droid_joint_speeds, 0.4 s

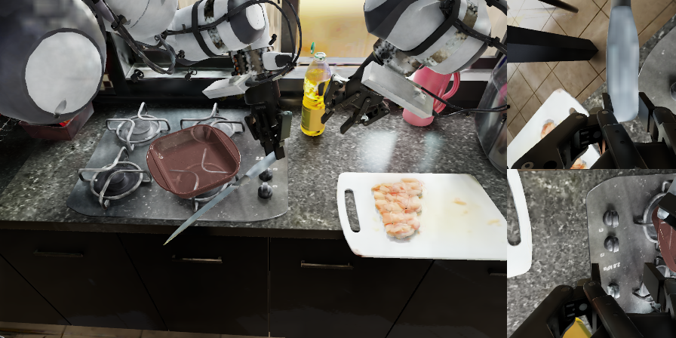R joints 5 2 14 -127 38 135 -6, 513 -117 234, 3 49 -87, 4 87 49, 46. L joints -37 29 10 -93 -30 99 27, 471 10 182, -47 -22 -85, 59 64 -49, 30. Camera -103 0 713, 70 7 -71, 7 -100 -3

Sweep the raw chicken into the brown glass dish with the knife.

[0.10, 0.00, 0.11, -0.09, 0.46, 0.16, -0.17, 0.48, 0.19, -0.10, 0.03, -0.23, -0.42, 0.17, -0.14, 1.00]
